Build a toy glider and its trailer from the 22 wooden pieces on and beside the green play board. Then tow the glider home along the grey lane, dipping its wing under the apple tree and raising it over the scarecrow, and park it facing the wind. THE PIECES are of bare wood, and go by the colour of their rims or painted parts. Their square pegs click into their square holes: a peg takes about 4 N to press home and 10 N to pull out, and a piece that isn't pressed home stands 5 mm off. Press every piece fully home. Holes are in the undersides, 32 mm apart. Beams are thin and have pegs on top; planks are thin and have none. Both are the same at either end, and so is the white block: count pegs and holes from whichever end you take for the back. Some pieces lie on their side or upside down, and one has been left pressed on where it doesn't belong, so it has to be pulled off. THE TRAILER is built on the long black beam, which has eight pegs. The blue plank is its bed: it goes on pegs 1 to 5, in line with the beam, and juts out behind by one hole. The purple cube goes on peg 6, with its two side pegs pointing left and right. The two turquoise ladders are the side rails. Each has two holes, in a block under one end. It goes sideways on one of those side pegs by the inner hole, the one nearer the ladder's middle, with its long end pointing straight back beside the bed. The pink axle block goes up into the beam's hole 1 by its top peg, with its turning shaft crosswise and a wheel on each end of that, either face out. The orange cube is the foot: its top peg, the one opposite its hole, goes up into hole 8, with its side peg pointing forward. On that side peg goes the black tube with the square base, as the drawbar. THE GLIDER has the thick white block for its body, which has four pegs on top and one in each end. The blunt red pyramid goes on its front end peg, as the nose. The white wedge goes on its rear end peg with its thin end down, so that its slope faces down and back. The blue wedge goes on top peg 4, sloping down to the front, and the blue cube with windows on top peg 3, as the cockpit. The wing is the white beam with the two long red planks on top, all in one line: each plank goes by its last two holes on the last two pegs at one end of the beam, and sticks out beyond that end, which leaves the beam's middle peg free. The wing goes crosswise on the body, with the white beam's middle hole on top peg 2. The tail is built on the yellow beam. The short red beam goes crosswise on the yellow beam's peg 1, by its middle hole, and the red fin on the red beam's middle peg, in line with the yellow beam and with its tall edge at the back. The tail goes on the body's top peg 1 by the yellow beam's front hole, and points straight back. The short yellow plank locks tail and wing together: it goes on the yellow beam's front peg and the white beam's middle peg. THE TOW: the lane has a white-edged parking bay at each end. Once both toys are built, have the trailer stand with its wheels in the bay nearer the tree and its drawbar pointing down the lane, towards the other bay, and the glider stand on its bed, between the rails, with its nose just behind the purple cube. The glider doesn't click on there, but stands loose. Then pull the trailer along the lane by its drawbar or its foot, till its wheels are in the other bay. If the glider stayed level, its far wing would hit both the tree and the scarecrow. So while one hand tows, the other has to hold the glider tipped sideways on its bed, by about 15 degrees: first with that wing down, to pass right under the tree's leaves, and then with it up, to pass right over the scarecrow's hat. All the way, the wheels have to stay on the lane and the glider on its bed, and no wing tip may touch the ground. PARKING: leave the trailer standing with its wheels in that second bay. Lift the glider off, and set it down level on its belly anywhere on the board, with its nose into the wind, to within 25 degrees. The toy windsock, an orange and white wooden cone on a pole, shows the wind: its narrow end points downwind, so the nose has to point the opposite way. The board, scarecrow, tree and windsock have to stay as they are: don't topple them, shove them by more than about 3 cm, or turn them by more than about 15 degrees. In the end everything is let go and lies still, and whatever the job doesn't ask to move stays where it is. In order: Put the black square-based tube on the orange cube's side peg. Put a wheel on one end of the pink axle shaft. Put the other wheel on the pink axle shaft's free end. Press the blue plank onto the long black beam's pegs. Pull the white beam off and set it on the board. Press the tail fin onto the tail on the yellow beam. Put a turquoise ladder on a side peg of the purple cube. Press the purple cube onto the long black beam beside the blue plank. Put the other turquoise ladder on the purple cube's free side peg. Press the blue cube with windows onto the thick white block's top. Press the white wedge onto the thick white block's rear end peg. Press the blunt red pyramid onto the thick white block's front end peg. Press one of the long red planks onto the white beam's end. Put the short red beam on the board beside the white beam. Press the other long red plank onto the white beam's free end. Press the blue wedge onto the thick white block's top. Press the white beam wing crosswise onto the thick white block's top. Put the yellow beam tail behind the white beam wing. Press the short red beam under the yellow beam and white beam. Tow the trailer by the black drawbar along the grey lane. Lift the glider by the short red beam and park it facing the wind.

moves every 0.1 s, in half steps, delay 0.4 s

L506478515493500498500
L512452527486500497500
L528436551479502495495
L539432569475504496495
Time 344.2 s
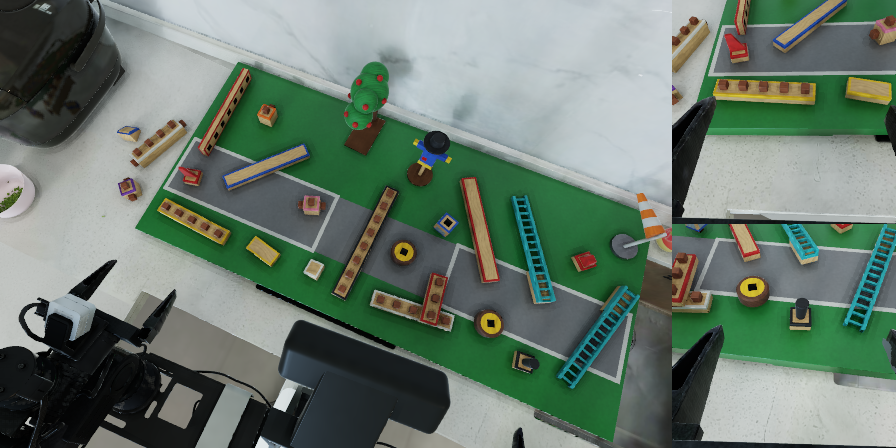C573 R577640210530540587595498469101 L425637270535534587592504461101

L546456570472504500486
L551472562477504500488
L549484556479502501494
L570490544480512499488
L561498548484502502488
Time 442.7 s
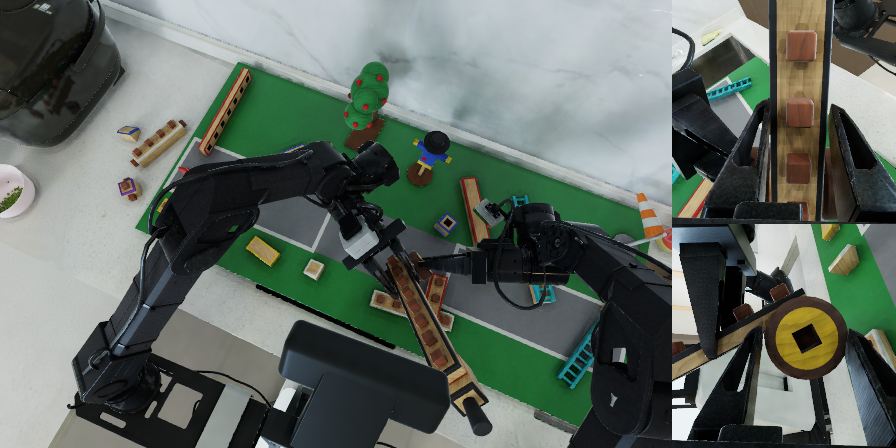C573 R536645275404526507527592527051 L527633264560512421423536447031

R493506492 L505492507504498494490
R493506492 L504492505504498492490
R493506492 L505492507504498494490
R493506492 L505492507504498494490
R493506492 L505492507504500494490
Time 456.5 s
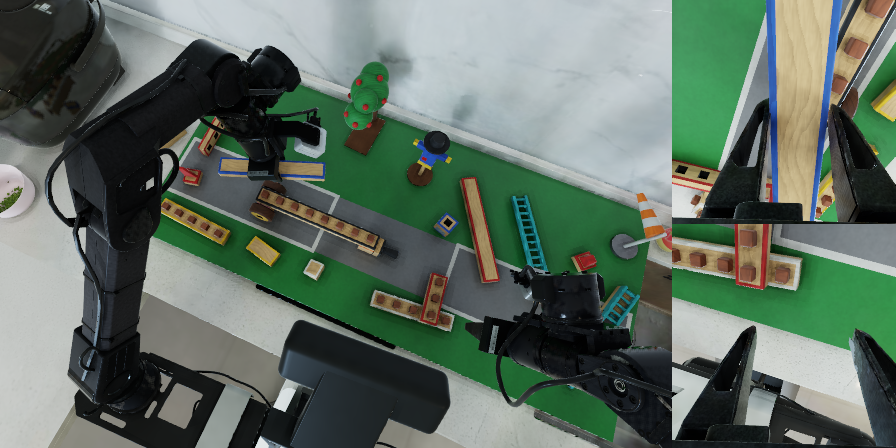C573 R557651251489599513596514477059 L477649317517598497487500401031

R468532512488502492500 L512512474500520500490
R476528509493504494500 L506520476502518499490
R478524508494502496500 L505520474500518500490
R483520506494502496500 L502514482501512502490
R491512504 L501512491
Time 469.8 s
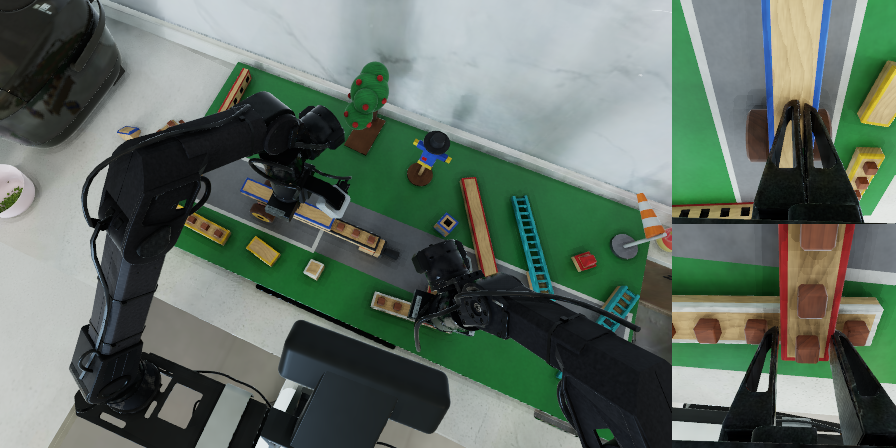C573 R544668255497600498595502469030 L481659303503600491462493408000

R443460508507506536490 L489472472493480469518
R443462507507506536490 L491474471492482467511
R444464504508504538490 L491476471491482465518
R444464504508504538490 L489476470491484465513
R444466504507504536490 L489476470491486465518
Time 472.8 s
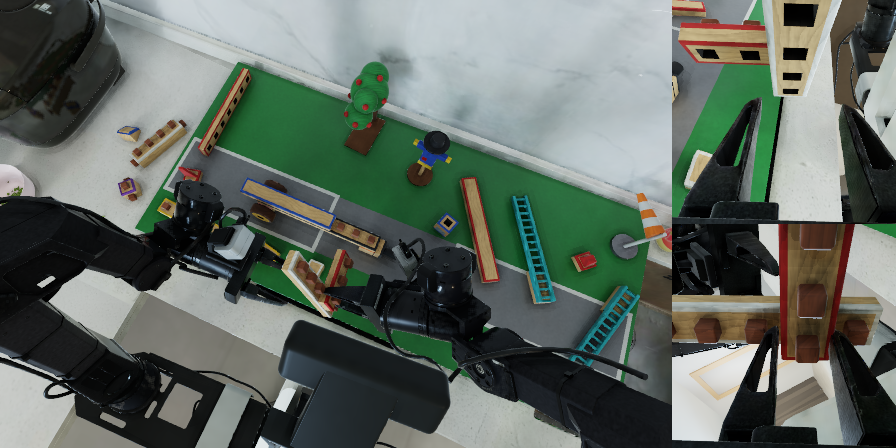C573 R498640261411542519534587465030 L484641265591518464469474409045

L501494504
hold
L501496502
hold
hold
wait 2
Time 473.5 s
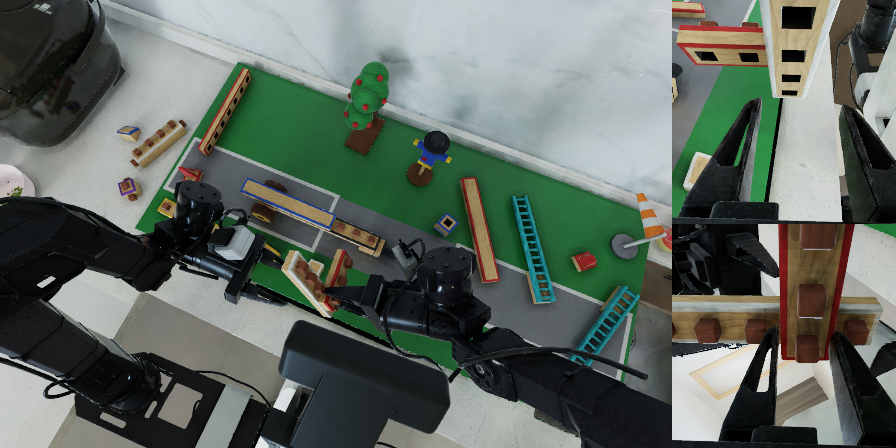C573 R498640261411542519534587465030 L484641265591517463468474409045

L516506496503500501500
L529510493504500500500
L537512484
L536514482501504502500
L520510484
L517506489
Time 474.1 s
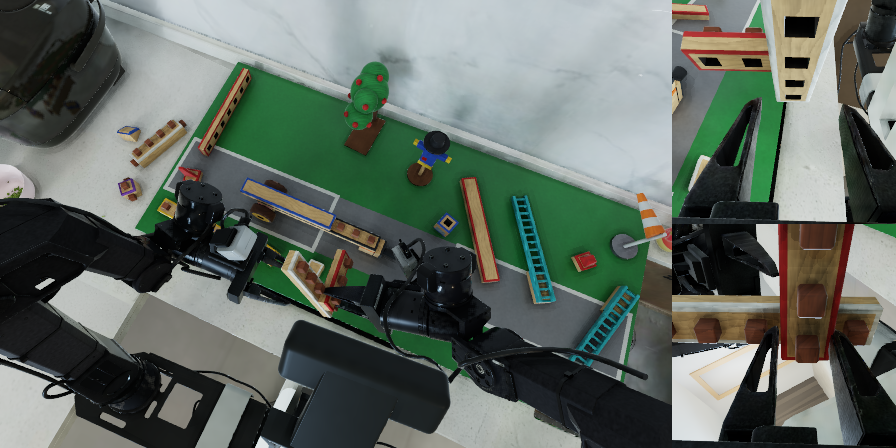C573 R498640261411542519534587465030 L488641265592518465469477408045

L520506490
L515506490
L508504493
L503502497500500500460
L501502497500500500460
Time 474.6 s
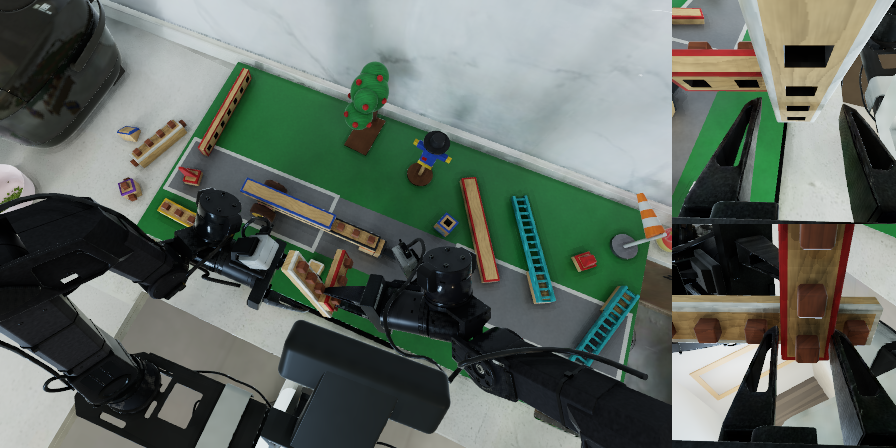C573 R498640261411542519534587465031 L493643262591519464468477408045

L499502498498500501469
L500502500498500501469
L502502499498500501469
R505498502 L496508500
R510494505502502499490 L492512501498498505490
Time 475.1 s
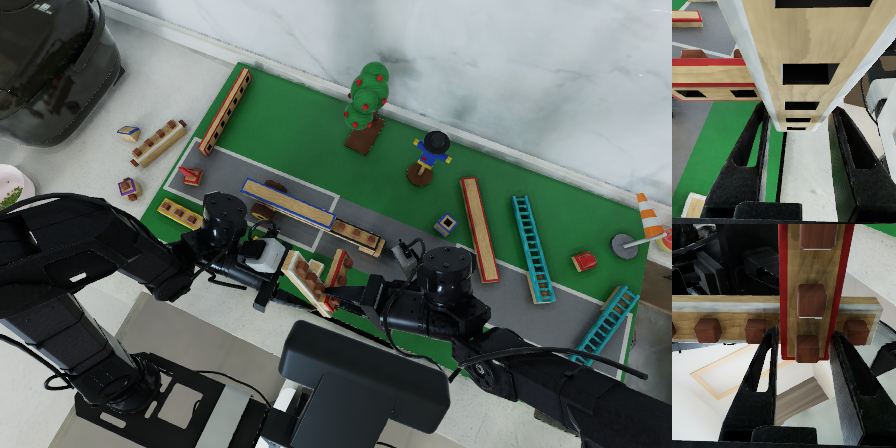C573 R498640261411542519534587465030 L494643261591519464468478408031

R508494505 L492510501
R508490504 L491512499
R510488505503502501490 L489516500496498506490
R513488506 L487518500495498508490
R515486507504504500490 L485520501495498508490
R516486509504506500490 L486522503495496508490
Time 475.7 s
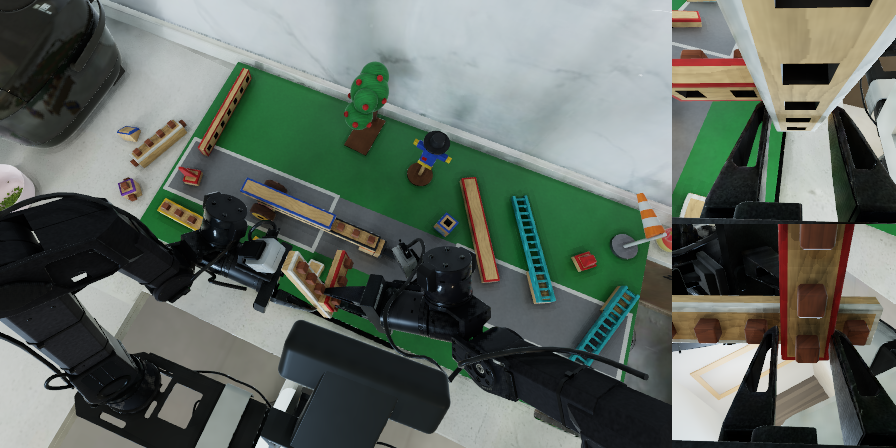C573 R498640261411543519534587465031 L494643261591519464468478408031

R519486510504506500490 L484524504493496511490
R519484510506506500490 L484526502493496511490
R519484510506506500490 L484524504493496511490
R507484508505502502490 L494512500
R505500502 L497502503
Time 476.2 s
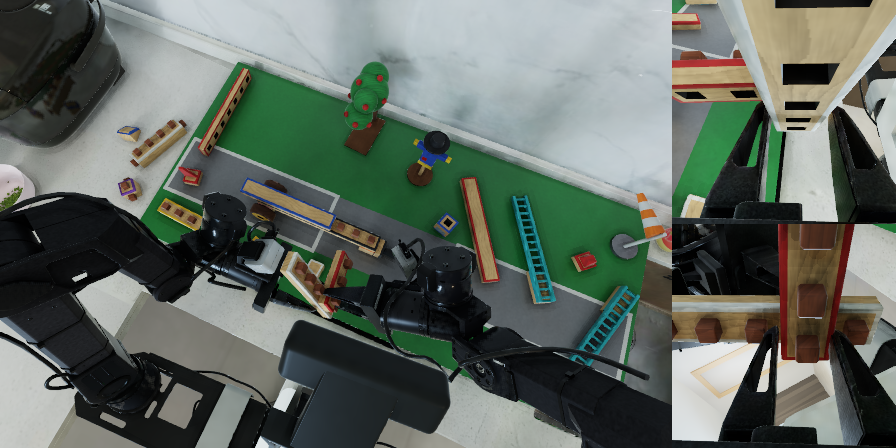C573 R498640261411542518534587465031 L494643261591518463467478408031

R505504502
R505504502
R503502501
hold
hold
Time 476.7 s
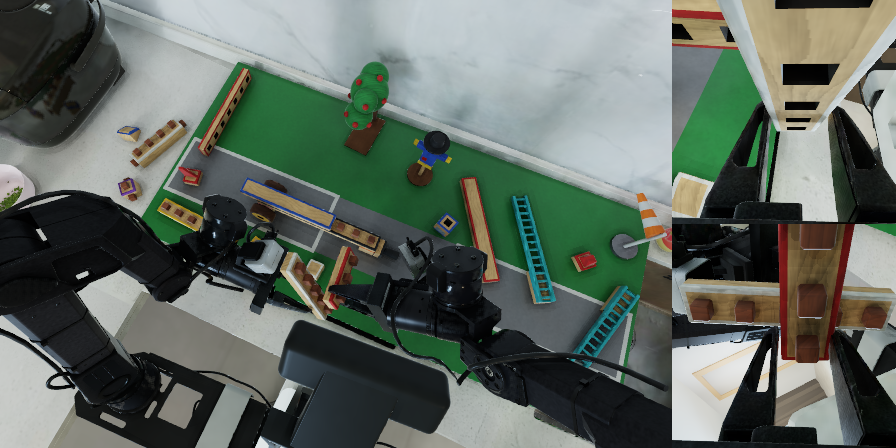C573 R500638262411541521533588466031 L492646261591522464470473409031

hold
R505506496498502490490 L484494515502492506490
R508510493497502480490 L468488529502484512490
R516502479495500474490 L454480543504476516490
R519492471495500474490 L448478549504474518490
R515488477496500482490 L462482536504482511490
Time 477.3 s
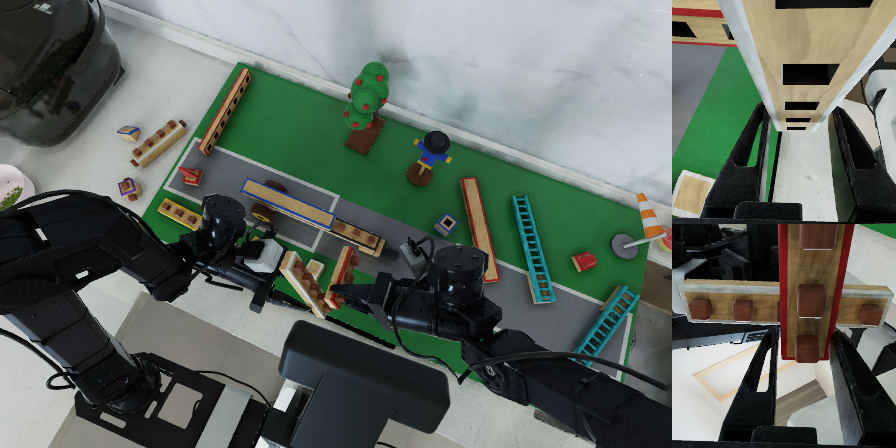C573 R501639262413544522535587465031 L491647262591524465472472408031

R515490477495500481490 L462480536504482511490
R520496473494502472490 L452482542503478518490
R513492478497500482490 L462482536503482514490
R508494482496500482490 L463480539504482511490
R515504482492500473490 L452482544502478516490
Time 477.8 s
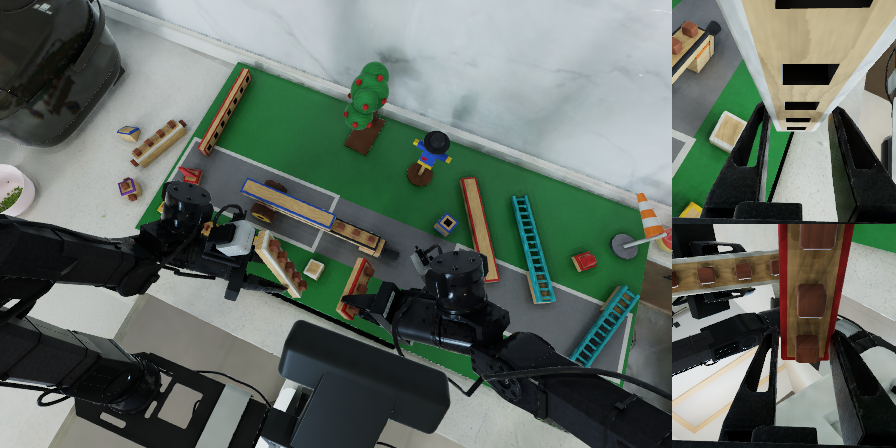C573 R507641257426564520553574458030 L480644271591537482492471405031

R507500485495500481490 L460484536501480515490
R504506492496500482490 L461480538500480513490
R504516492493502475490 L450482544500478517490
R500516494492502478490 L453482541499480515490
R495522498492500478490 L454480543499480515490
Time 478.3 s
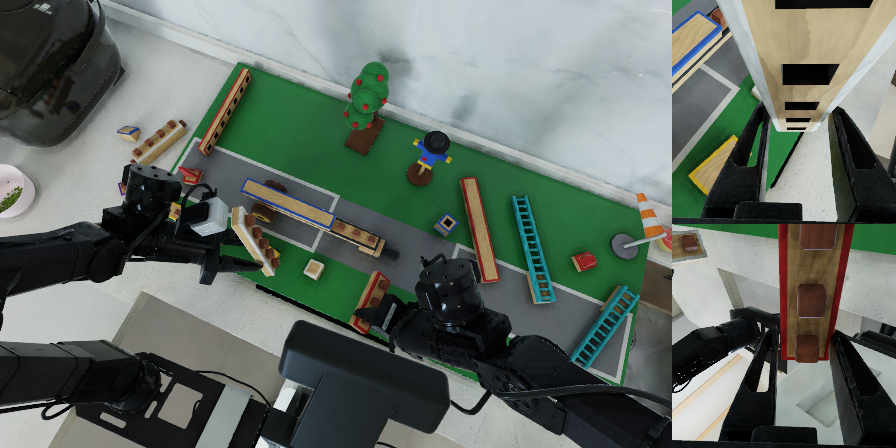C573 R511641252441579517566560455030 L469641280587550497513472405031

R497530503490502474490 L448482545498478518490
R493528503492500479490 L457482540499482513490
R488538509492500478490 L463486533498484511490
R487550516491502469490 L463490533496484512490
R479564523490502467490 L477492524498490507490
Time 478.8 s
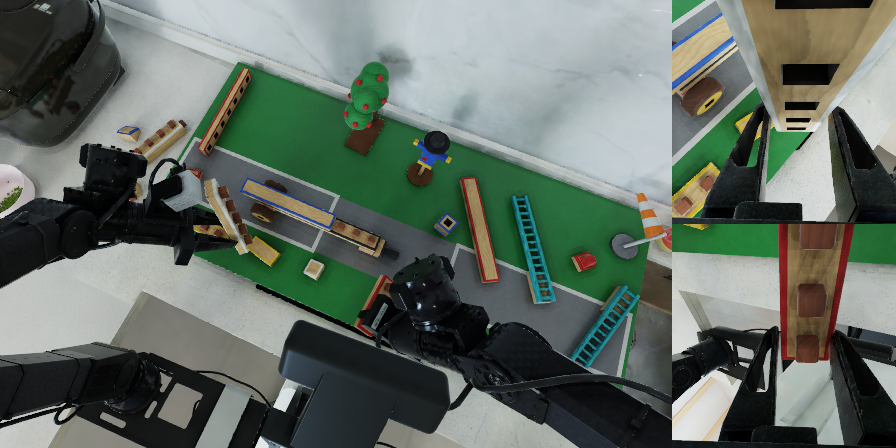C573 R513646252460591513576541450031 L457637289578562510533474409031

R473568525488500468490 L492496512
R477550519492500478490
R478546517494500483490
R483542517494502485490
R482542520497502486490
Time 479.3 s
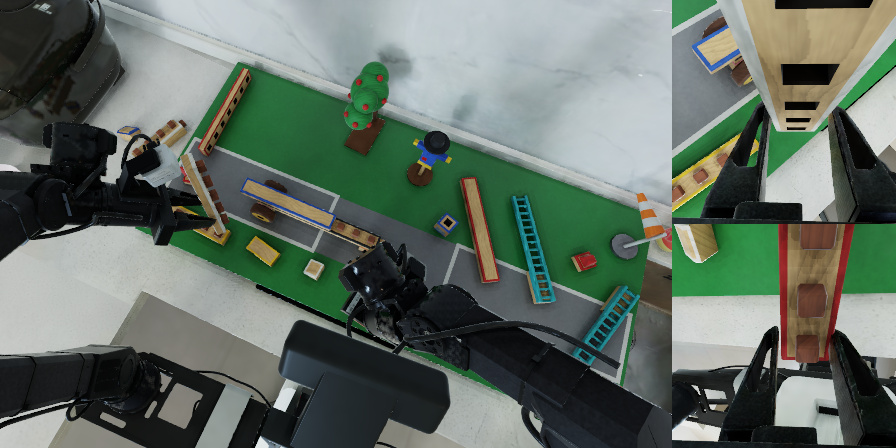C573 R510660257486599505583514447031 L450635295572568517543475413031

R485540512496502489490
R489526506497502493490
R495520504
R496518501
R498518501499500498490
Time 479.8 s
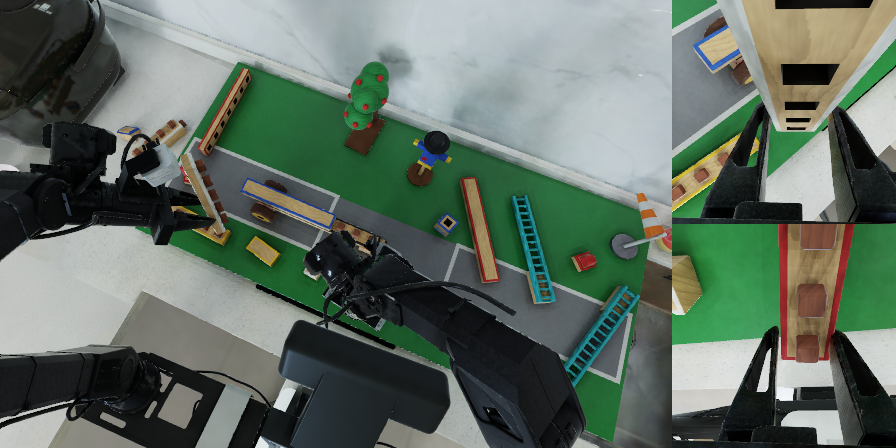C573 R508669261497600502584503446031 L450635295572568517543475413031

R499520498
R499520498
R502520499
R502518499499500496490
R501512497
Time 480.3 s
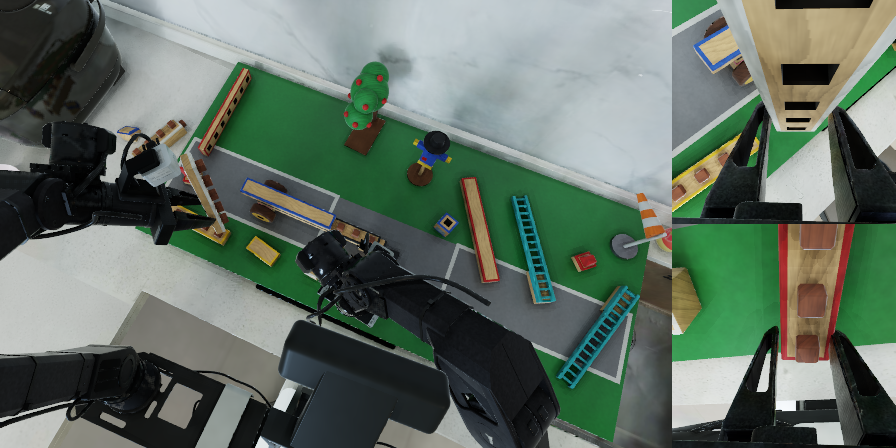C573 R506673262499600501584502445031 L450635295572568517543475413031

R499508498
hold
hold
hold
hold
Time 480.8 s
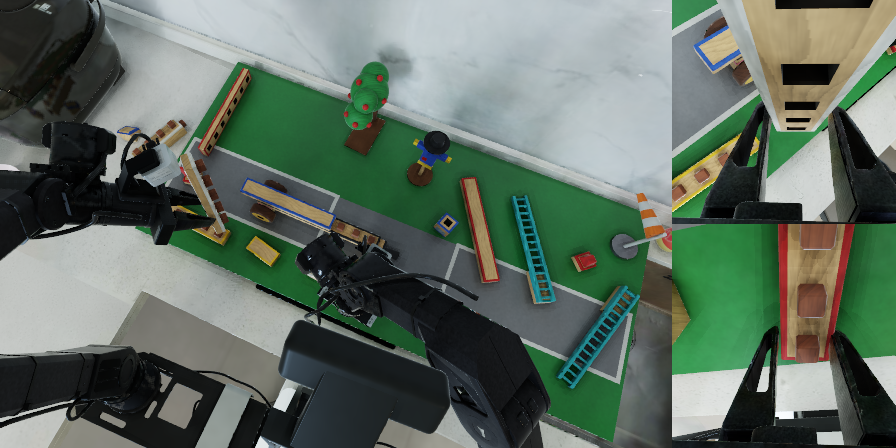C573 R506676262500600501584500446031 L450635295572568517543475413031

R500502500500500500520
R500500500500500500520
R500500500500500500516
hold
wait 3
R499472498 L522500490504506494490
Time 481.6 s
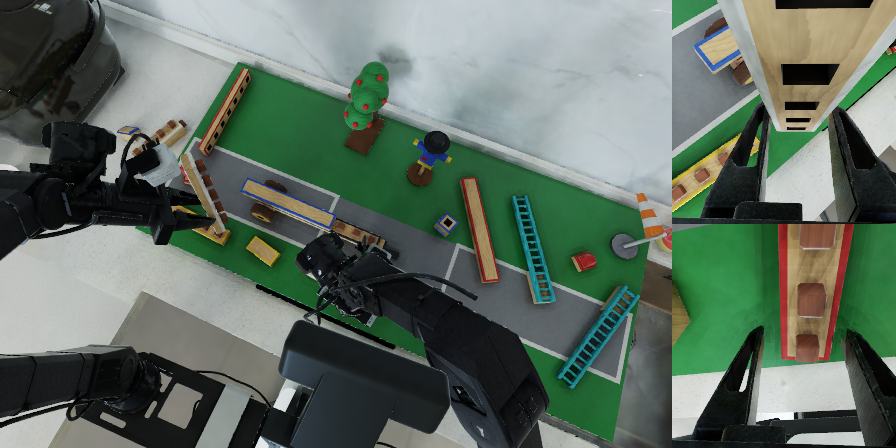C573 R506676262500600501584500446049 L450635295572568517543475413031

R497444499 L544500479508514486490
R502440495502514510500 L565502467510522481490
R504444492501524519500 L571502463511526479490
R511464489499518513500 L553504470507520485490
R514474486499518513500 L551504470506520483490
R519474482496526517500 L563504468509522478490
R520478486496520512500 L549504471504518483490
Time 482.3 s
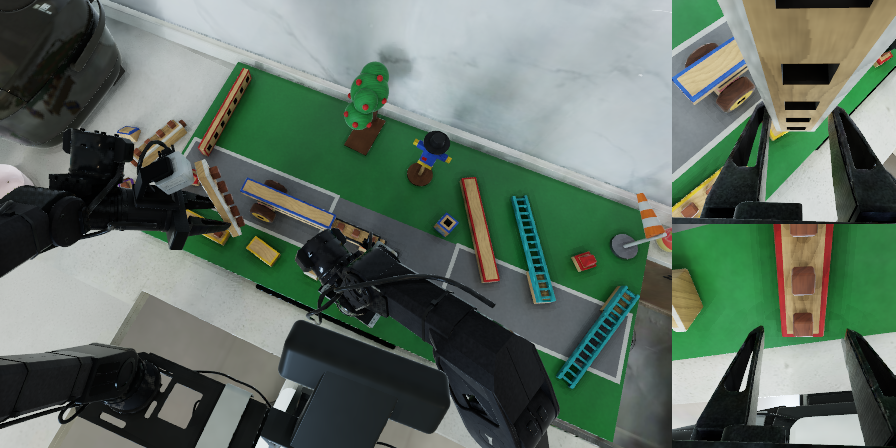C573 R507667261495600500579504439049 L460635292580559513531478408031

R520476490497520514500 L550508468503520484490
R520476484494526517500 L563504468505524479490
R518480487496518512500 L547506472503520484490
R517478489497518514500 L547506472502520482490
R517476487494526517500 L561502469504524477490
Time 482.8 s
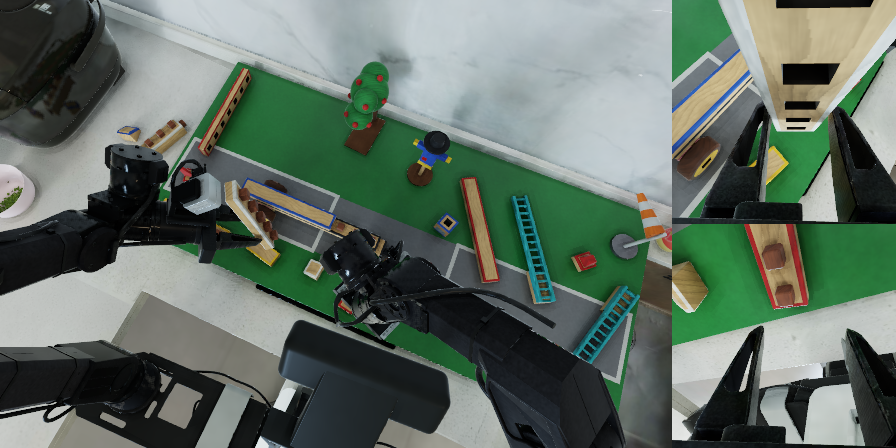C573 R510661258484599499566510426049 L472635287589545505514482403031

R518482491496518512500 L547504472503518484490
R516480492497518514500 L546508470499518485490
R515478490494526519500 L558502467502524478490
R516484492496518512500 L543504473502520482490
R513480495497518514500 L543508473499520485490
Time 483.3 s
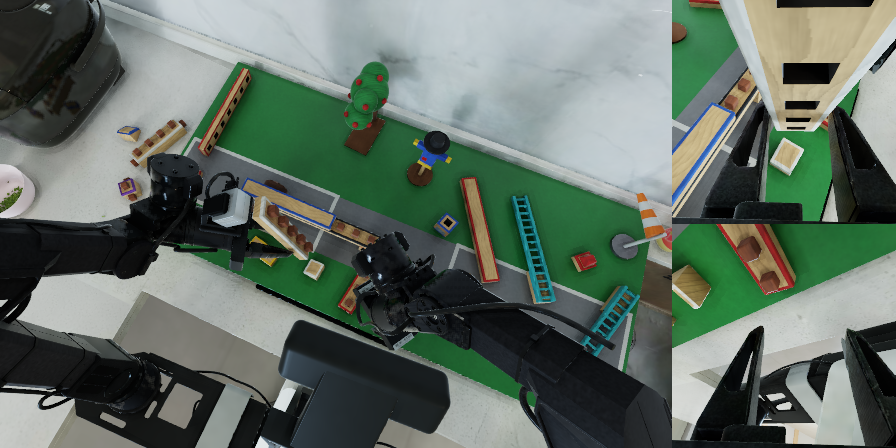C573 R514657255472596499550514414049 L486637281595531490495484401031

R512478493493526520500 L555500471502524478490
R518474496491528522500 L556502473502522478490
R517472500494528524500 L545506477501518485490
R515472505494530524500 L525502486499510492490
R513474506492530524500 L511496494
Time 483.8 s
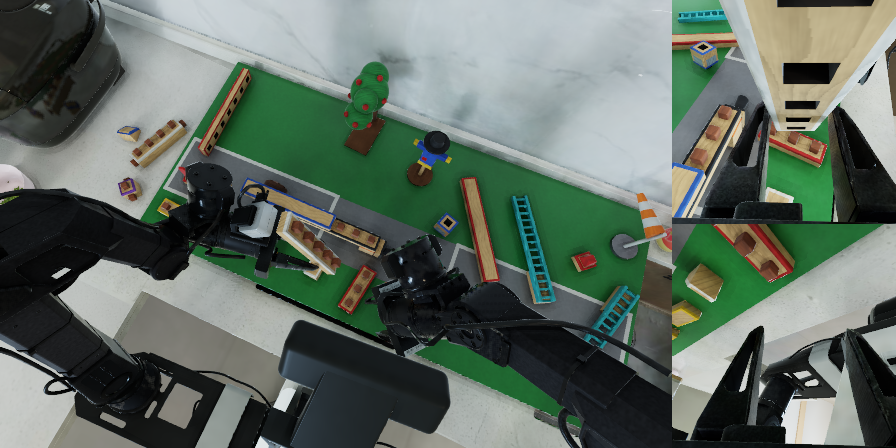C573 R517652253456590500527514405049 L499637275595513473474491404031

R511472511494528524500 L502496495
R509474514494526524500 L502496493
R506472521495526526500 L502496493
R505472524493526526500 L500498496
R500474530493524528500
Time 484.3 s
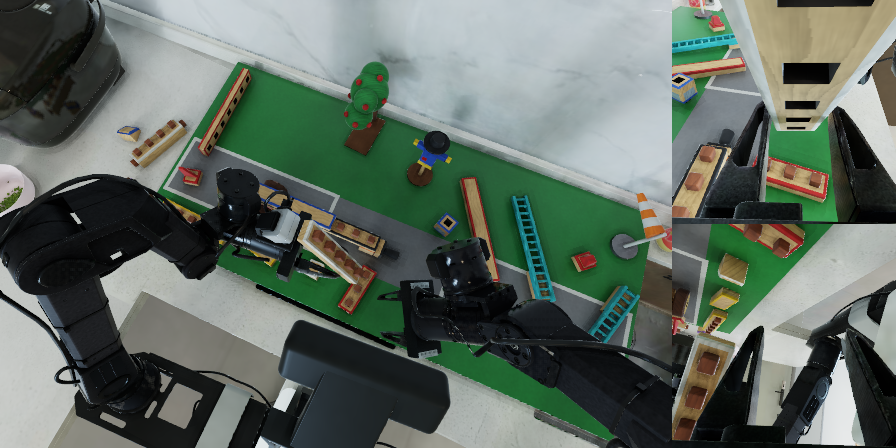C573 R519647254441580507502510401049 L503638274594508468469492405031

R499476532493524528500
R501486519497514516500
R497490516498508511500
R492488518495510515500
R491490521497510514500
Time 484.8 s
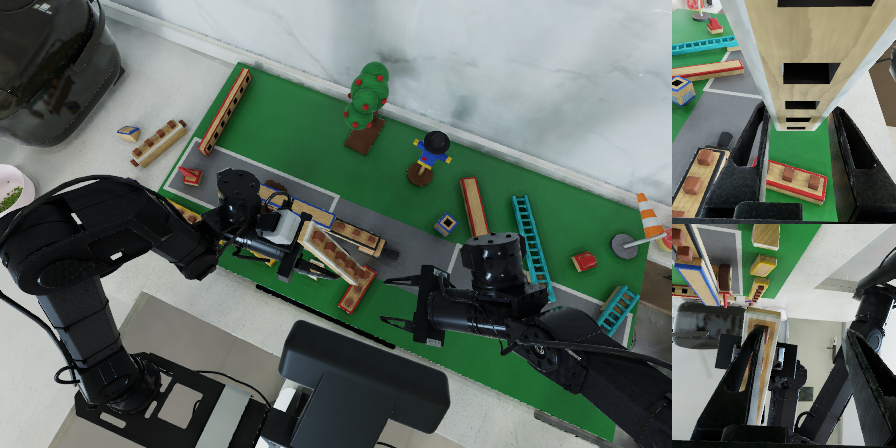C573 R519640262425564518477500403049 L503637273594508467468492406031

R493496515498508511500
R492500512497506510500
R490502508495504508500
R488504507495504508500
R486504507496504508500
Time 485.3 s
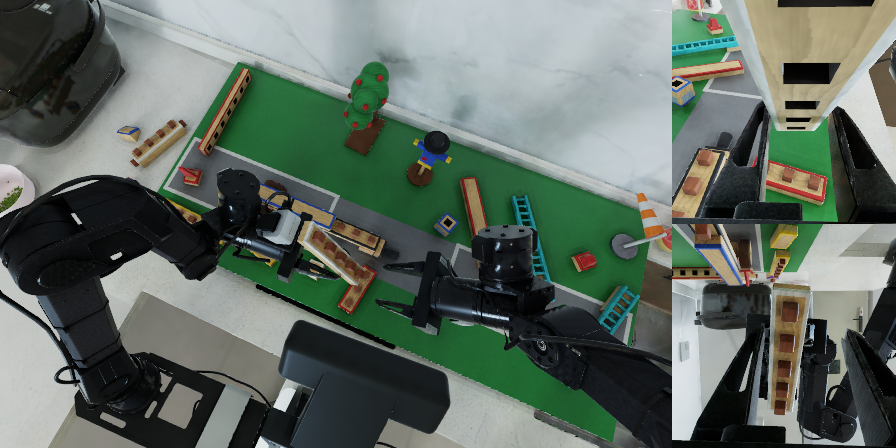C573 R517637266421556523469496405049 L504637273594508467468492406031

R490502502498500505500
R495502498
hold
hold
hold
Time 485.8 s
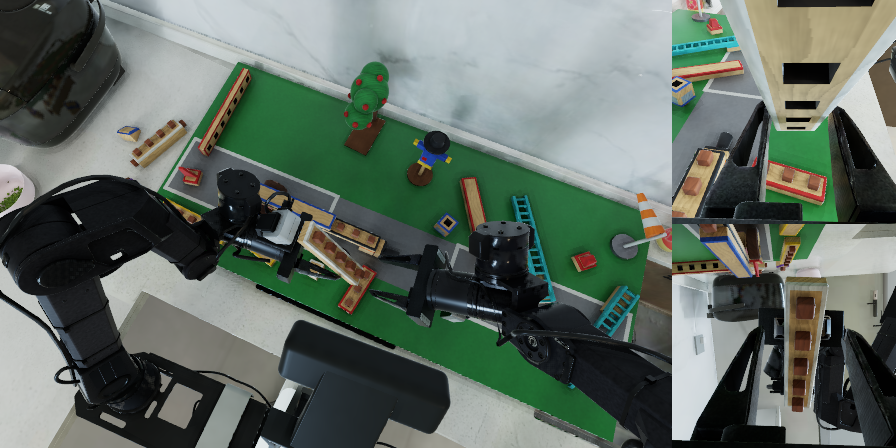C573 R516638269419553525466492406049 L504637273594508467468492406031

hold
hold
hold
R484506504
R471510509499498503500
R477508507
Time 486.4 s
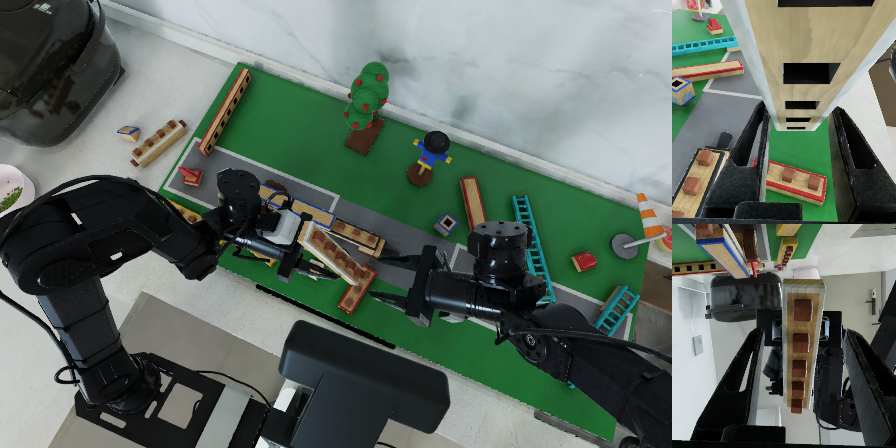C573 R515638268418553524467491406049 L504637273594508467468492406031

R481508505
R479506506501500502500
R479508506498498501500
R482510504
R485508506
R486506503
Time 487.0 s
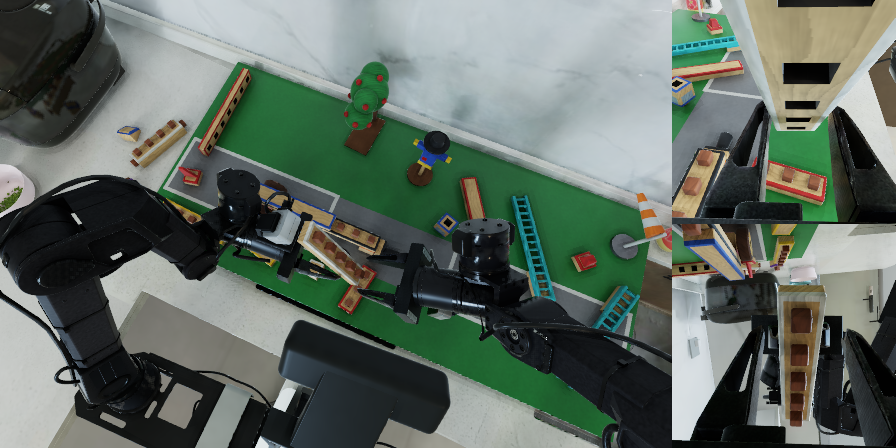C573 R510640269417551522468490406049 L504637273594508467468492406031

R487506505
R490504502
R493504503
R493502503
R494502502500500500460
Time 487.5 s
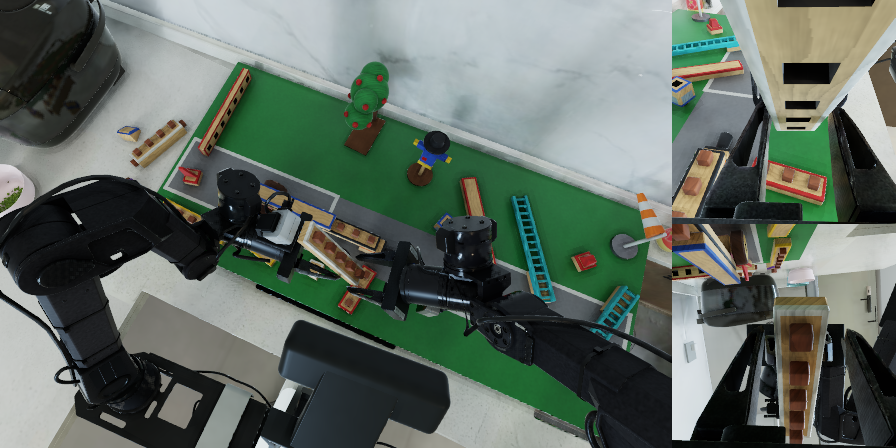C573 R506642270417552521469488406049 L504637273594508467468492406031

R496500501503500501460
R498498501503500501465
R498498501501500502470
R498498501501500502470
R498498501501500502470
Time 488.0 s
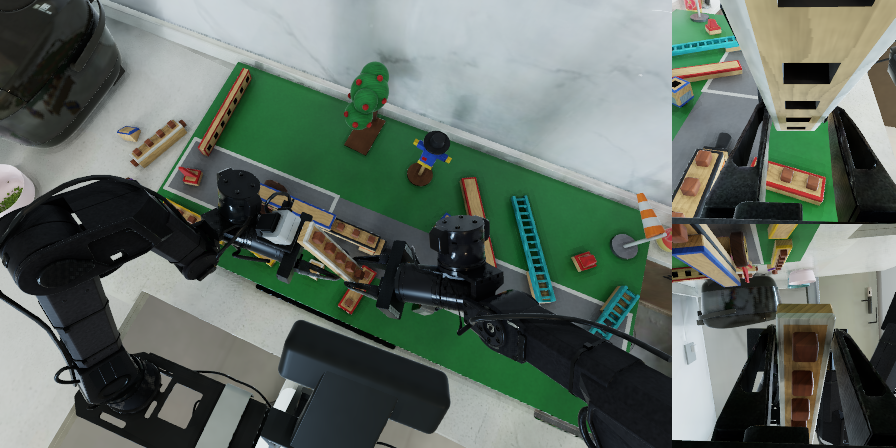C573 R506643271417552522468489406031 L503637272594507466467491406031

hold
hold
hold
hold
L501500502500500500519
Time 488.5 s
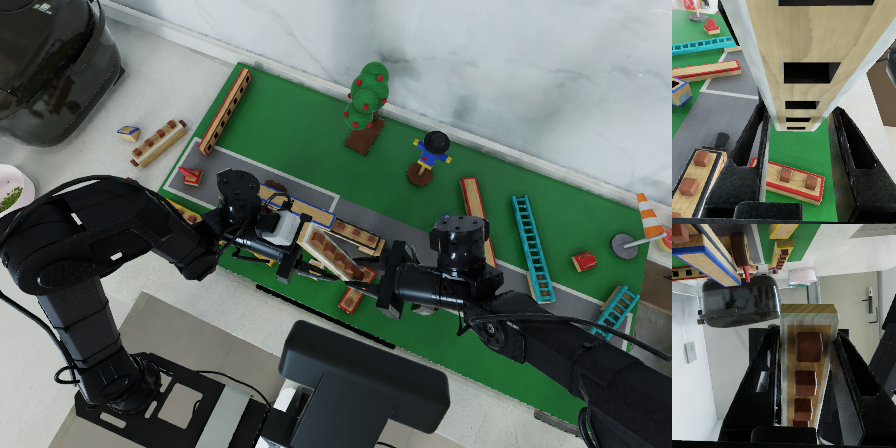C573 R506643271417552522468489406031 L503637272594507466467491406031

L501500502500500500519
L500500500500500500515
hold
hold
hold
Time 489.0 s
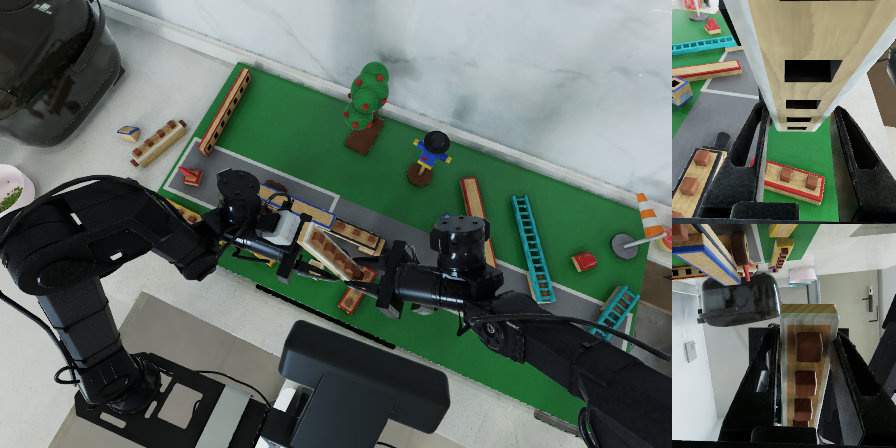C573 R505642271417551522469489406031 L503637273594508467468492406047

hold
L474498510
L446496520501500502500
L432496534497488510500
L431496539491480516500
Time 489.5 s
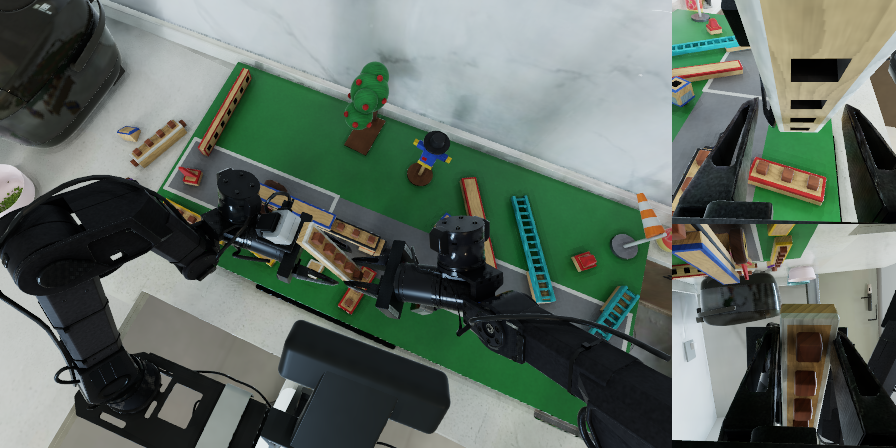C573 R505642271417551522469489406031 L503637273594508467468492406048

L443496530492484514500
R520510497498500490490 L448494532491482516500
R538518494497498480490 L445492536489478521500
R557524493496498472490 L446488539489476521500
R570526497497500469490 L451486540491474521500
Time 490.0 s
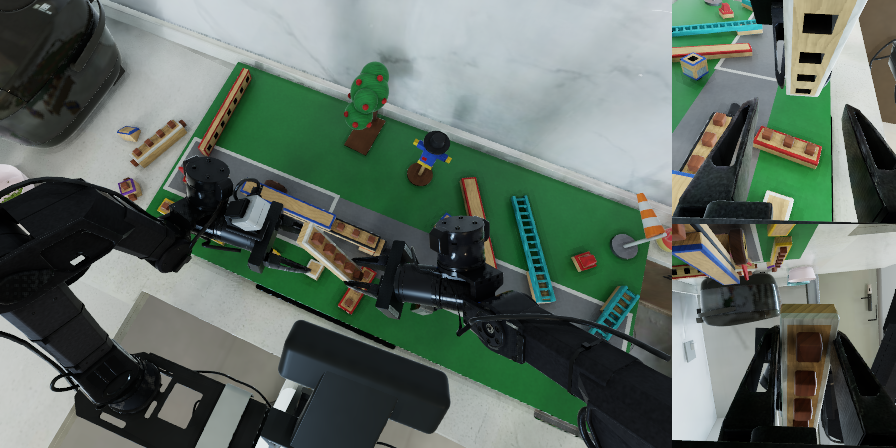C573 R506643270417552521469489406031 L489636279596514474477484404048

R549514499497500480490 L467492527495484515500
R548514497497500480490 L469492526493484515505
R560520495496498472490 L461494534488478519505
R548516497496500478490 L469494526495482515500
R546514498497500480490 L469492526495482515500
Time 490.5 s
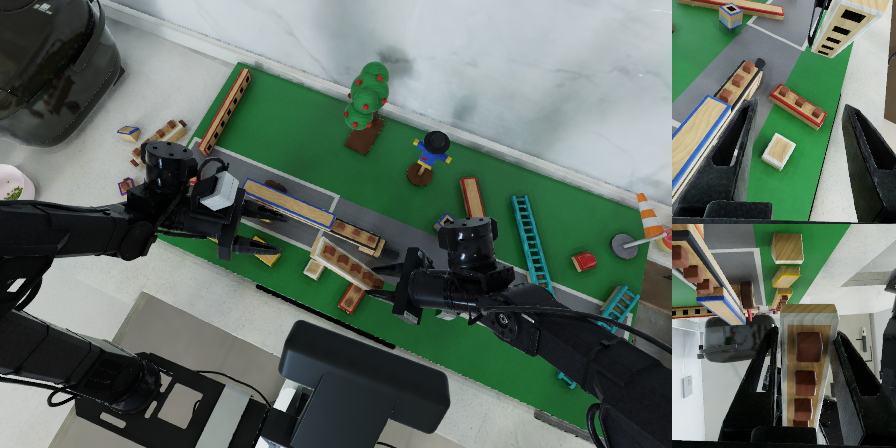C573 R517650267430570515470491405031 L478634287595529488497472404049

R561522492496498472490 L462496529489478521500
R550518496496500478490 L471494526493484515500
R548518497496500478490 L473492525495484515500
R559524493496498472490 L464498530491478521500
R547520493495500481490 L472496523493484515500
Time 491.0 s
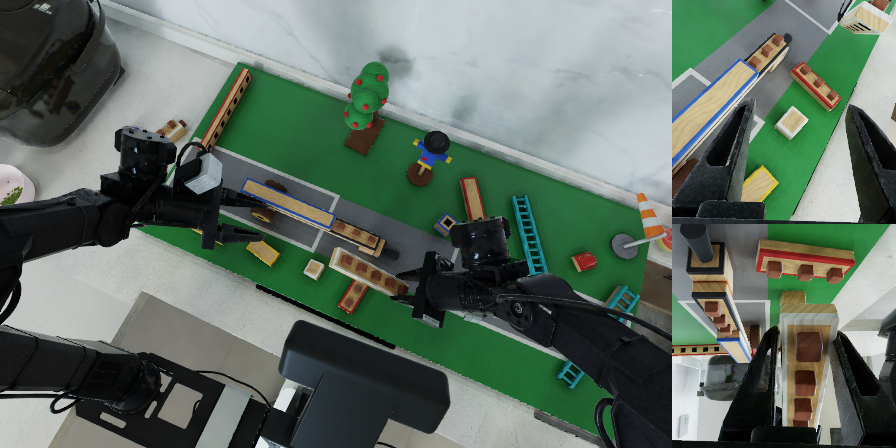C573 R529655265446584511470494405031 L470634292590543499516464408052

R547520493494500479490 L473496525493484515500
R561528492493498471490 L464502530489480521500
R547522493494500479490 L473500525492484514500
R546524491494500479490 L473500525492484514500
R558530489496498472490 L465508526487480522500
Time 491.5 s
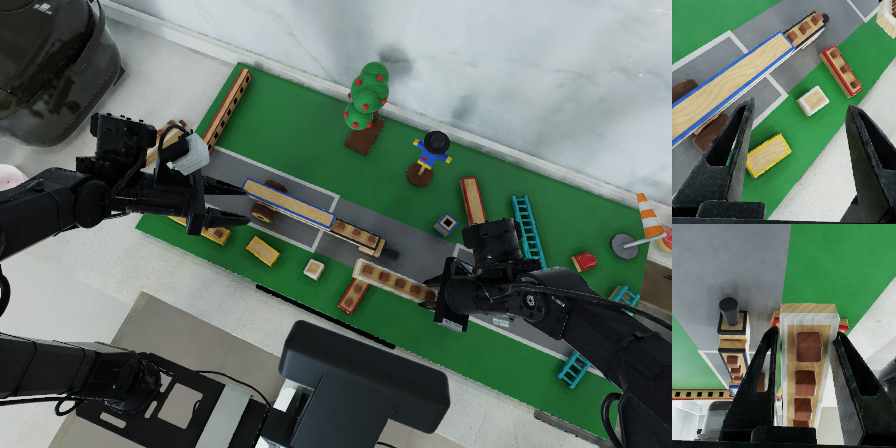C573 R540660263464593507471496404031 L464634298583555508533462414052

R548526491494500479490 L472504523491484516500
R544534488493500481490 L473504525493484515500
R553542489493498475490 L466510528489480521500
R543536488494500479490 L475508524491484516500
R521540492496500491490 L473510525489484517500
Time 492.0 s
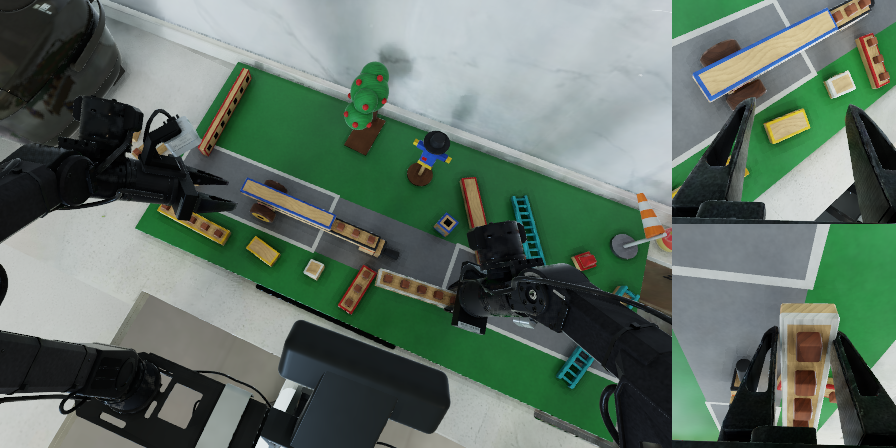C573 R553666261485599503472499404031 L456634304572568515551462423052

R513550495499500496490 L462516529487478522500
R511538494 L456520536484476525500
R506518493 L456522536485476527500
R504502500 L456526538485476527500
R504500500 L458530537485478527500
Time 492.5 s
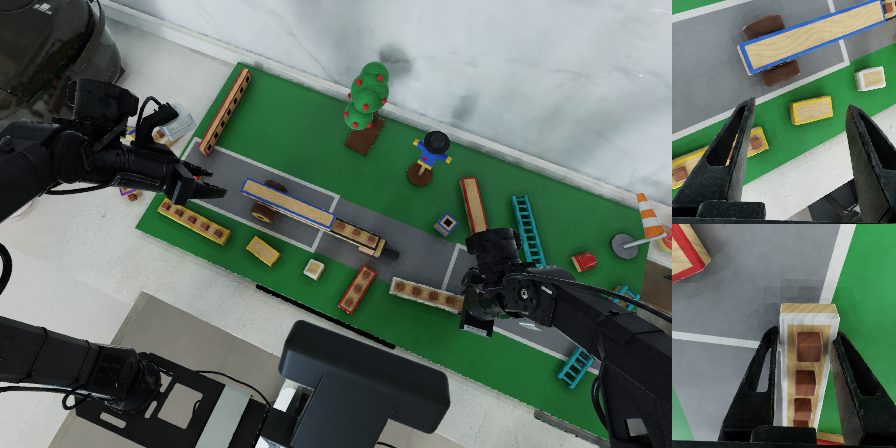C573 R560675260498600501473501404031 L449637310556581518569466436052

R504500500 L456536536484478525500
R504500500 L456542536484478525500
R504500500 L453548535483478528500
L455552534482480526500
L472536523489488515500
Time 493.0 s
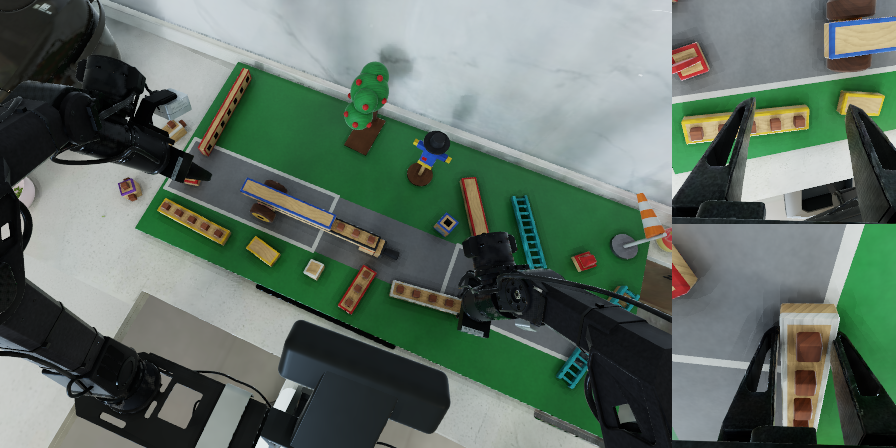C573 R561677259498600499473499404031 L438644318531594515587478456052

L475536520492490512500
L474538516492488514500
L475538518492490514500
L480536514491492510500
L486520509496494506500
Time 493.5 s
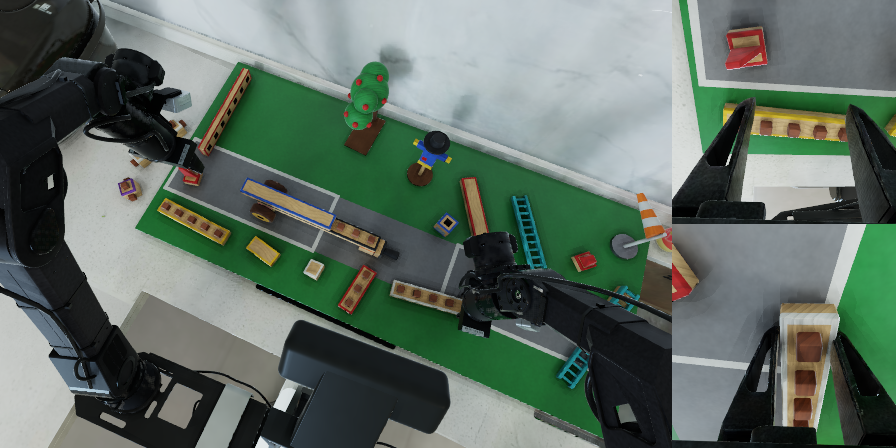C573 R561677259498600500473499404031 L429655325511599506595491471052

L489516506498496505500
L489516506
L491518505497498503500
L491518505
L491516505497496503500
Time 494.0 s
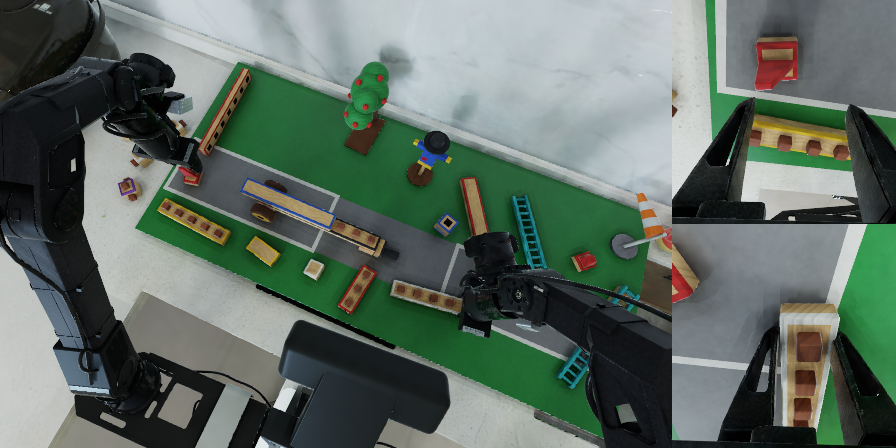C573 R561677259498600500473499404031 L425662327503600502597497478052

L491514505
L491516505500496504500
L493512503
L496506501
hold
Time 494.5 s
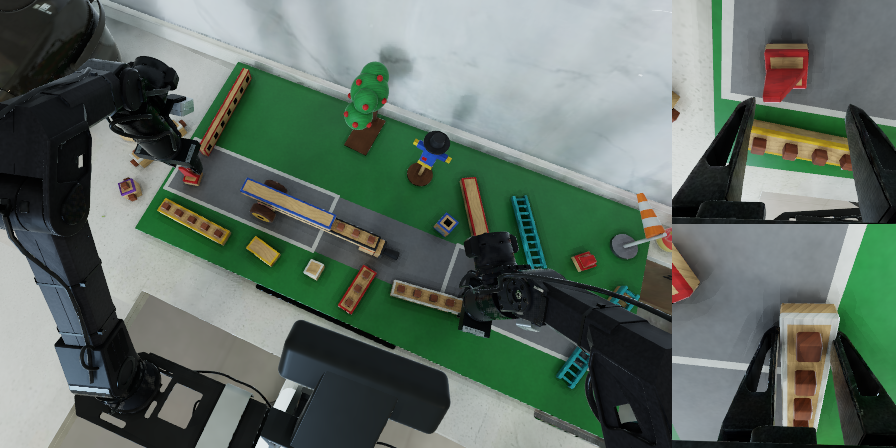C573 R561677259498600500473499404031 L424665328501600500598499479052

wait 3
R500500500500500500519
R500500500500500500519
R498500501498500501516
R496500500
R496500501
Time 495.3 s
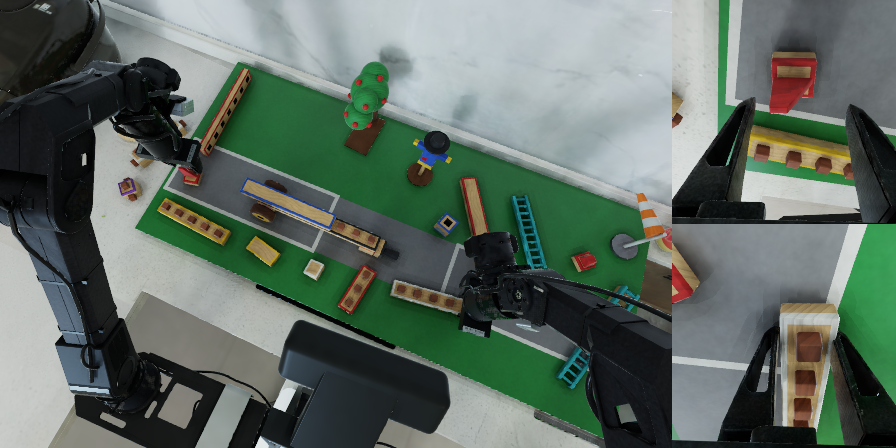C573 R561677259499600500473499404033 L423667329500600500598500480052

hold
hold
hold
hold
hold
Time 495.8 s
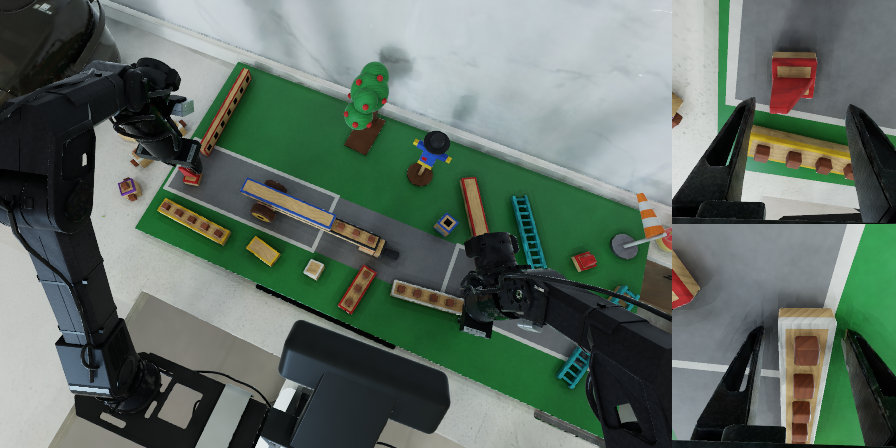C573 R562677259499600499472499404049 L423667329500600500598500480052

hold
L499516496499502498500
L500532494
L499542492497502497500
L502544493
L502538495
L504530494
L505518496
L506512498
